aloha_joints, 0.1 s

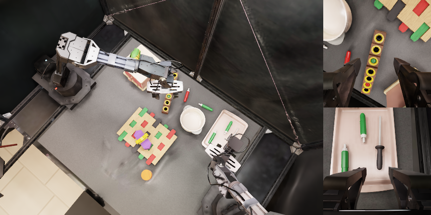R joints -27 -16 67 -59 36 109, 198 -318 57, 57 1 -82, 2 -100 0, 35. L joints 27 24 -13 -1 75 -99, 216 28 127, 1 -7 -100, -59 80 -6, 57. Camera -63 -174 1107, 22 18 -96, 61 -79 -1
[0.467, 0.427, -0.225, -0.009, 1.308, -1.720, 0.91, -0.469, -0.271, 1.165, -1.024, 0.632, 1.908, 0.56]

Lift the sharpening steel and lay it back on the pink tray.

[0.579, 0.537, -0.323, 0.009, 1.337, -1.451, 0.93, -0.480, -0.262, 1.173, -1.030, 0.623, 1.918, 0.55]
